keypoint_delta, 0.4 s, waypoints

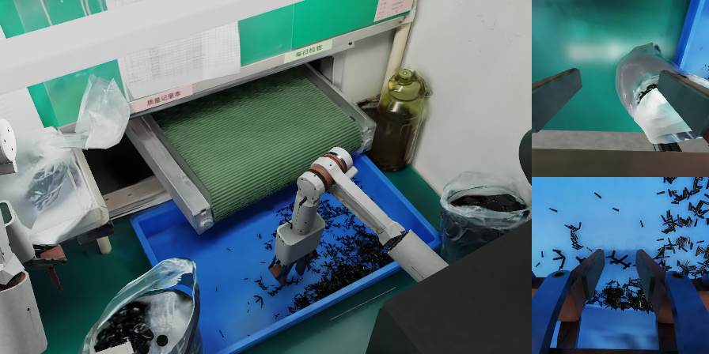R 52 983 602, -7 99 9, 83 1 55, 37. L -347 721 398, 1 100 1, 86 -2 51, 78. Camera 1014, 0 75 66, 100 0 0

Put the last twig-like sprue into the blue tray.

R499419502497500496504500501 L500500500500500500500500500
